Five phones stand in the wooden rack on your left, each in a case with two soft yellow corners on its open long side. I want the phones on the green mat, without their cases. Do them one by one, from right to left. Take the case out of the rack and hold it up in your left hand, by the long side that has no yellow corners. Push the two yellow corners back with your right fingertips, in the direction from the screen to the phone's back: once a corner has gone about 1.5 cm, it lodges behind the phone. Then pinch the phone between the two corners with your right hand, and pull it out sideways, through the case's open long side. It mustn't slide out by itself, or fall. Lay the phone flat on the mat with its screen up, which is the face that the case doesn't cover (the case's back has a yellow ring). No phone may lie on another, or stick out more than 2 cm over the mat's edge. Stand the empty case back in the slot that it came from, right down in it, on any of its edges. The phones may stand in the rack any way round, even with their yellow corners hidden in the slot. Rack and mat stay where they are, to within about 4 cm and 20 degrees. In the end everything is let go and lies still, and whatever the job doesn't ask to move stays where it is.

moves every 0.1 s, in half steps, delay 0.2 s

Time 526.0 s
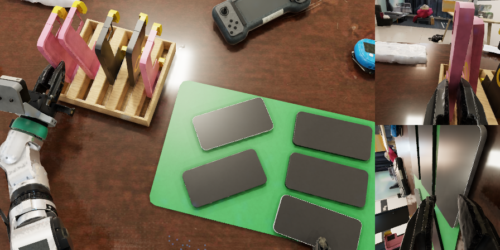C571 R557668254526545586485589458024e538627175 L443655334529496596595494471011e448638254

R489500494 L500506500497502507490
R489500494 L500506500497500505490
R489500498 L500504502
R492498500
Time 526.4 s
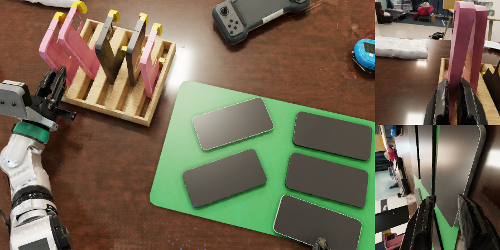C571 R557668254526545586485589458024e538627175 L442657333529497596595494471011e448638254

R496498499 L500504500
hold
hold
hold
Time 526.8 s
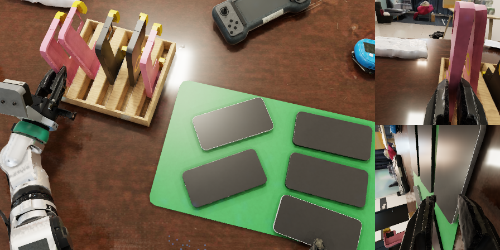C571 R556668254525545586486589458024e537627175 L443657333529498596595495471011e448638254

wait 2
R500494498 L498502500500500500518
R499488494 L498502500500500500518
R499470494502496498500 L499500494500500500514
R499456496505492495500 L498492492
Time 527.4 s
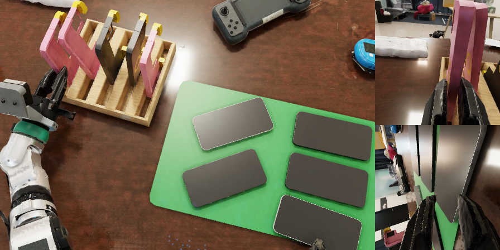C571 R556667253525545586486590458024e537626174 L442658333529500596596495471020e448638254

R502442508510484490515 L493488475502500502507
R506436517514480487515 L487490460502498500507
R507442521516482488515e518490496 L487478448507478496500
R506450517512486491508e512494497 L489464449513458495500
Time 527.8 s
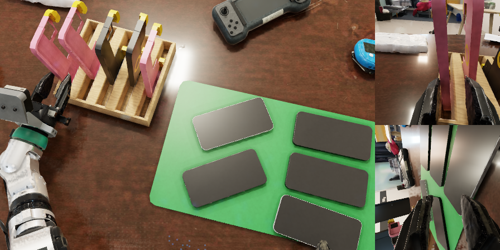C571 R555660253520541589493591460034e539622172 L442659329530502595595497470032e449640249

R506472509507492496500 L493458459516456497500
R505486503 L490456472515462501500
R504498501 L491474486509478502500
R504498501 L495488495502490502500
